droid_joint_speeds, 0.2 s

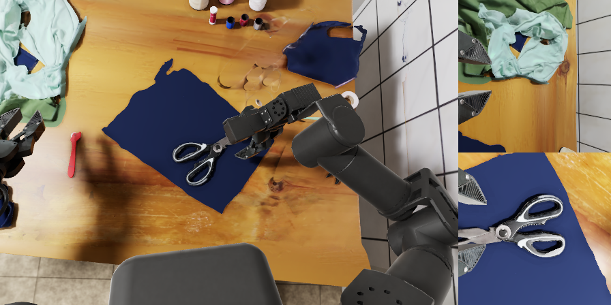R joints -33 -49 46 -122 14 32 86, 363 -109 57, -12 36 -93, 92 40 4, 53. L joints 61 61 47 -143 81 30 26, 396 349 143, 80 -9 -59, -10 -99 1, 37. Camera 166 -4 880, 20 -11 -97, -2 -99 10

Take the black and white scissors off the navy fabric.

[-0.10, 0.07, 0.10, 0.11, 0.04, -0.14, 0.07, 0.56, 0.00, 0.00, 0.00, 0.00, 0.00, 0.00, 0.00, 0.65]
